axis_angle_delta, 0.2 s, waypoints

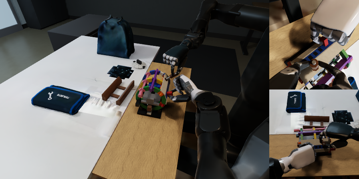R 361 -5 169, 8 49 -87, 37 79 48, 15, tips 9 94 175, 10 131 186, -6 89 119, -24 94 123, -44 99 121. L 360 65 112, 84 -7 -54, -2 -100 9, 12, tips -13 106 175, -12 144 177, 3 103 116, 23 104 115, 41 111 118. Camera 312 608 570, 28 -72 -63, -93 -36 0

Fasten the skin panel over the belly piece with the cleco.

right position: 0.4 0.0 -0.6; rotation: 0.19 0.50 0.85 0.5; gripper: 0.0; thumb: 0.0 0.0 0.0; index: 0.0 0.0 0.0; ring: 0.0 0.0 0.0
left position: 0.2 -0.1 0.2; rotation: -0.56 -0.79 0.24 0.9; gripper: 0.0; thumb: 0.0 -0.1 0.0
